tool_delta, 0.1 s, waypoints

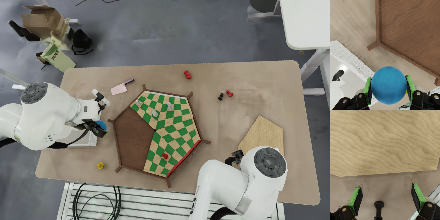R 141 837 39, 0 100 -1, 36 -1 -93, 82. L -420 725 213, -1 100 0, 76 1 -65, 57. Camera 853, -18 92 35, 98 19 0

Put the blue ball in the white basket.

R500500500500500500500 L391389536498500432460
